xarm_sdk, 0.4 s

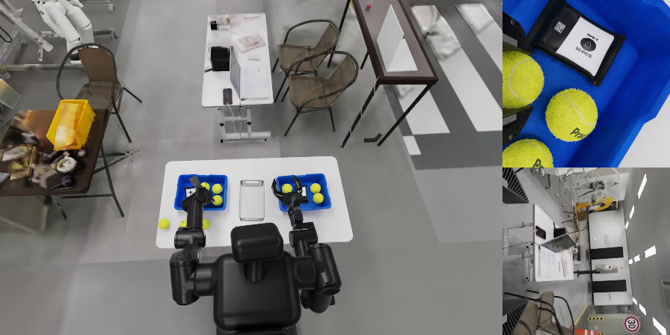R 517 -189 350, 99 14 -3, 14 -99 -8, 104. L 537 288 32, 29 17 -94, 51 -86 0, 62. Camera -81 14 1602, 46 -2 -89, -6 -100 0
right.set_servo_cartesian([516.6, -188.6, 349.9, -112.4, -84.9, -59.6])
right.set_gripper_position(850)
left.set_servo_cartesian([537.1, 288.0, 31.8, -179.9, -19.6, 30.7])
left.set_gripper_position(507)

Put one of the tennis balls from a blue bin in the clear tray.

right.set_servo_cartesian([517.1, -191.9, 340.9, -119.3, -83.5, -53.1])
left.set_servo_cartesian([536.9, 285.5, 40.7, -180.3, -19.3, 30.8])
left.set_gripper_position(413)
